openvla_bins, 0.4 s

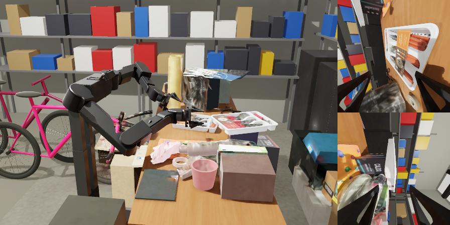R 183 26 1715, 99 4 -13, -1 -94 -34, 69. L 49 -36 2082, 86 51 -7, -44 80 41, 100. Base. Camera 794, 0 -94 -34

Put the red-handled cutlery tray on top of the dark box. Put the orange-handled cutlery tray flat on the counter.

112 116 127 128 127 127 178 126 127 130 128 127 128 255 128 128 128
